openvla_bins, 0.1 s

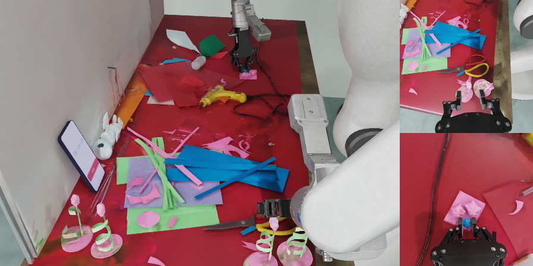R 144 -213 1388, 10 91 41, -89 26 -37, 16. L 133 114 662, -5 16 99, 100 -4 6, 34. Camera 661, 0 -81 -59

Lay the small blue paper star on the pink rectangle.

128 128 128 128 128 128 81 128 128 128 128 128 128 130
